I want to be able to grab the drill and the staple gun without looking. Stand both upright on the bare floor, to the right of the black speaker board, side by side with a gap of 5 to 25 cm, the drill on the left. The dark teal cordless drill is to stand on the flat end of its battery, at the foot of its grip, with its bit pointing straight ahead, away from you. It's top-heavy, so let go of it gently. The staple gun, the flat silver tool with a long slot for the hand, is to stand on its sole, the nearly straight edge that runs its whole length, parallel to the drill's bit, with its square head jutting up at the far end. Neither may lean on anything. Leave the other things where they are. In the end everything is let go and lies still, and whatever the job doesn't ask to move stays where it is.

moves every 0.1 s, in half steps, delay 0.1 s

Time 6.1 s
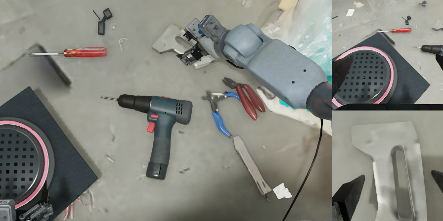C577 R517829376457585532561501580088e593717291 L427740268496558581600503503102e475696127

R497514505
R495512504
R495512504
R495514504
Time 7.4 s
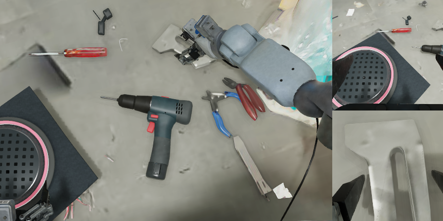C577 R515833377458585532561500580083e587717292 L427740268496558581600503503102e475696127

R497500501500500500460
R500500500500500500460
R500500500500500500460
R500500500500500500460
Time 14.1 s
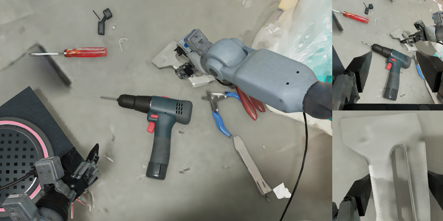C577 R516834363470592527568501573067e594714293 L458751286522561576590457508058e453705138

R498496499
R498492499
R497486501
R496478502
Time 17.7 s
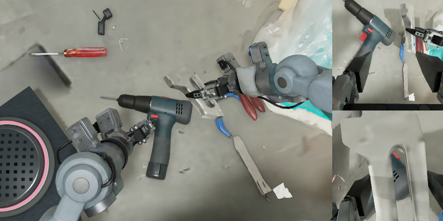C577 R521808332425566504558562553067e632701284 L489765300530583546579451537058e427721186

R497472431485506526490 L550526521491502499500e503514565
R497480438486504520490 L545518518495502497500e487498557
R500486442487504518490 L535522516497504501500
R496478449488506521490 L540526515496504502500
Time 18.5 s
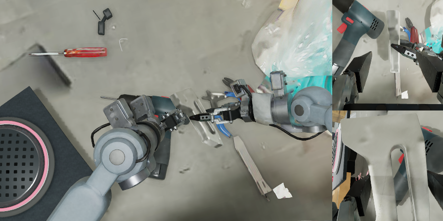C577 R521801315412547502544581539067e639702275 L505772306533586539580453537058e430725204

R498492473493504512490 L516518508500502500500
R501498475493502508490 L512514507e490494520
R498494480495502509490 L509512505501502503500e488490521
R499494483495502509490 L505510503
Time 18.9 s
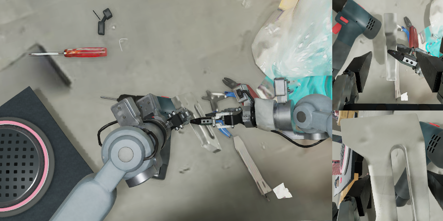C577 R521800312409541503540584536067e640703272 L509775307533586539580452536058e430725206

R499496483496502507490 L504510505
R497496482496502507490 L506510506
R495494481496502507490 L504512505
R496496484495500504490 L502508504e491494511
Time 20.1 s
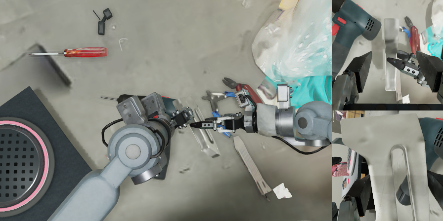C577 R521799309407537504536587533067e640704271 L510778309533586539581453536058e429724209

hold
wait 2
L500508504500502500494
L499518509500502500494
L506538517
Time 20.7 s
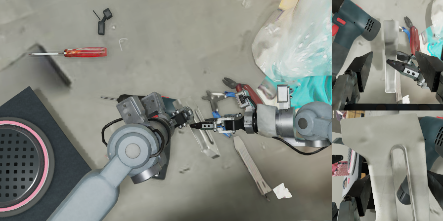C577 R521799308407537504536587533067e640704271 L510779309533586539581453535055e430724210

L516552524499500497500
L513536513
L507532511
L514532515
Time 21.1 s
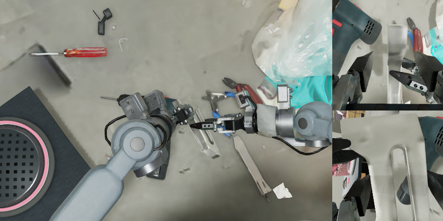C577 R521799308407537504536587533067e640704271 L512787313534586539580452536053e432725211

L515536514
L509526508
L509518508
L509516508e502498515
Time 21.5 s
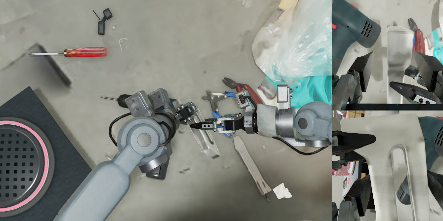C577 R521799308407537504536587533067e640704271 L514793316534586539580452536053e435727213

L509516508e501498514
L506514506
L506512506
L506506506
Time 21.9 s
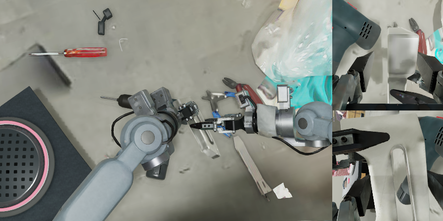C577 R521799308407537504536587533067e640704271 L515795317534586539580452535053e435727215

L504506505
L506508506
L507508504
L505502503500500500460
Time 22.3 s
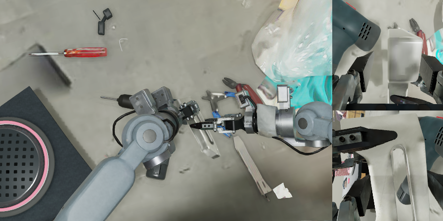C577 R521799308407537504536587533067e640704271 L516797318534586539580452535053e436727216

L502500501502500501460
L502498501502500501460
L501500498499500502478
L501500498499500502479
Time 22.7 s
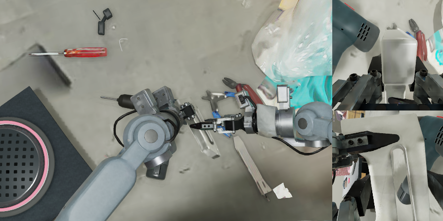C577 R521799308407537503536588532067e640704271 L516797318534586539581452535022e436727216

L500500500500500500479
L500500500500500500479
hold
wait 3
R499500502502500501517
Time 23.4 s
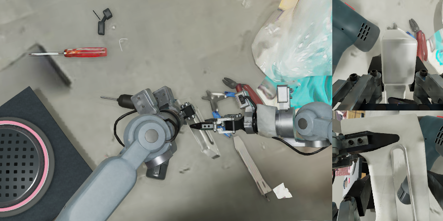C577 R521799308407537503536588532067e640704271 L516797318533586539581453535022e437727216

R499500502502500501517
R500500500500500500515
R505508496498500499505 L505494503
R505508496 L506492506
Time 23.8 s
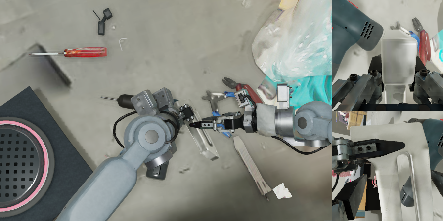C577 R520798309407535504535588533083e640704271 L515799317532587538581454536022e437727216

R505508496 L504492505
R501506494 L504494505
R500504496 L502494504
L501496503
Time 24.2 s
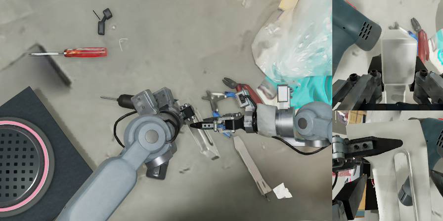C577 R520798309407536504535588533083e640704271 L516798318533586539581453536022e437727216

hold
hold
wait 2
R512496500
R524492498
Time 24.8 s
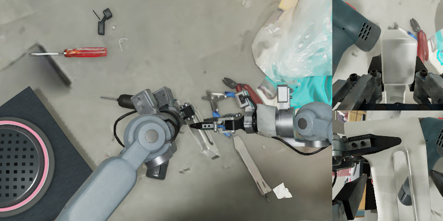C577 R521798309407536504535588533083e641704270 L516798318533586539581453535022e437727216

R545482499
R559472498
R551476500
R547470503 L504504498
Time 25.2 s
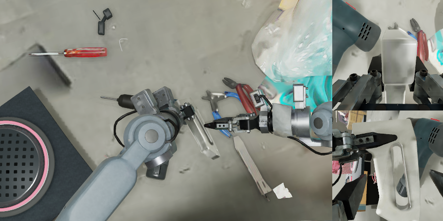C577 R531795308407536504535588532083e646698269 L516798318533586539581453535022e437727216

R552460503 L505506496499502502490
R560460508 L506510494498502503490
R539472505 L503510495
R538468506 L507514492494502506490
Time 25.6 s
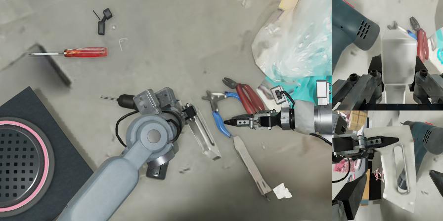C577 R542789309407536504535588532083e652690267 L517798317533586538581453535022e437728217

R547458507 L510522487492502509490e511502521
R560456513e528456480 L519524483492504509490
R537468508e519472483 L511518486496504507490
R538468506 L521526477492504509490
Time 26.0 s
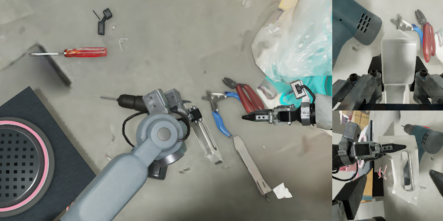C577 R551782311407536504535588532083e656682265 L520801315529589534584459535022e440729220

R546458504 L529538466488506516490
R545466511 L536534468490506513490
R526476506 L533532464489506514490
R516480505 L532538458486504520490
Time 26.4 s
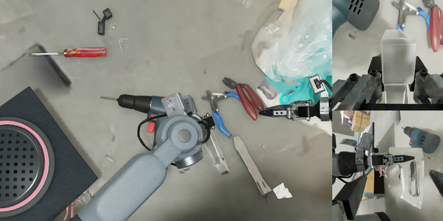C577 R560776312407536504535588532083e659676263 L525807309523594527589469534022e447731224

R513484505 L534532462489504514490
R505490503 L534532459489506514490
R499494502 L527538455485506521490e545502534
R496496502 L528530461488506516490e534498537
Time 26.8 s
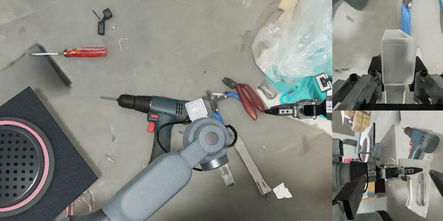C577 R562774312407536504535588532083e660674263 L532812302512598518593482533022e456733228

R498496503 L521526473491506515490
R498496503 L508532475490504517490
R499496502 L514530473489506514490
L503518483492504509490e508488533
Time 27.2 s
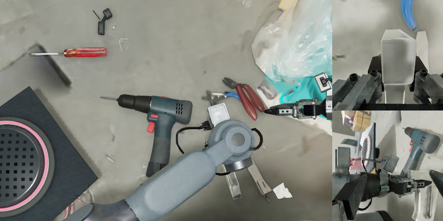C577 R562774312407536504535588532083e660674263 L538817296504599511595493530022e463732234

L497520489496502507490e497486533
L492522498500502507490
L494524490499500506490
L499518490497500505490
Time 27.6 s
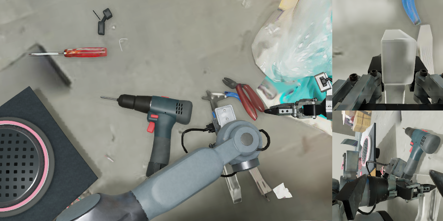C577 R562773312407536504535588532083e660674263 L539820295501600508596497529022e465731239

L499518490e500490523
L499514490e495486527
L490514497
L489516498
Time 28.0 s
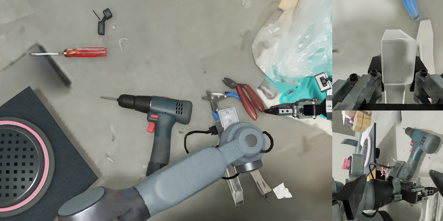C577 R562773312407536504535588532083e660674263 L540822293500600507596498529022e465729242

L491516495
L493510496e500494512
L496506495e497494512
L494504499
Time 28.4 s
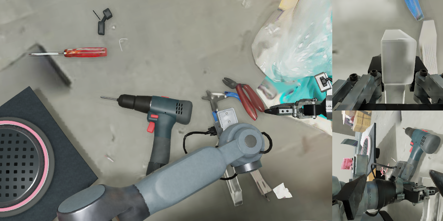C577 R562773312407536504535588532083e660674263 L540824293500600507596498529022e465729243

L492504498
L493506496
L495504497
L497502498
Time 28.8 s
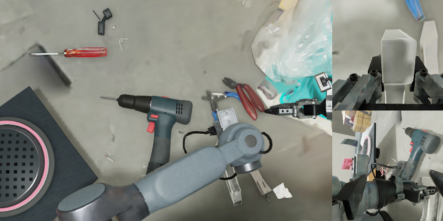C577 R562773312407536504535588532083e660674263 L540824293499600507596499529022e465728243

hold
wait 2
L500506500
L500510500
L500512500
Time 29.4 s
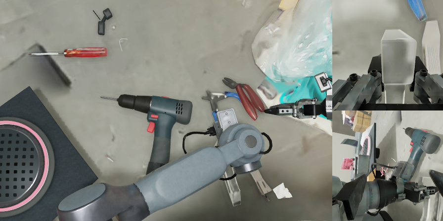C577 R562773312407536504535588532083e660674263 L539825293499600507596499529022e465728244

L500512500
L500512500e500490516
L501510498e499490518
L500500500
